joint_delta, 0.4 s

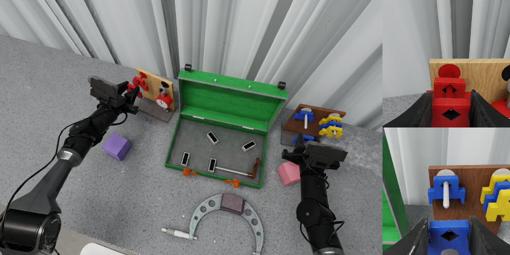R joints 10 100 -69 37 -15 -30, 530 -225 163, 96 7 -27, 7 -100 -1, 36. L joints 8 105 -76 66 -21 -62, 545 330 170, 95 -19 -24, -19 -98 0, 35. Camera 156 12 807, 43 13 -89, 29 -96 0

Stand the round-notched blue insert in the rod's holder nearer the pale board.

R509483527496479505484 L499504493512504488484
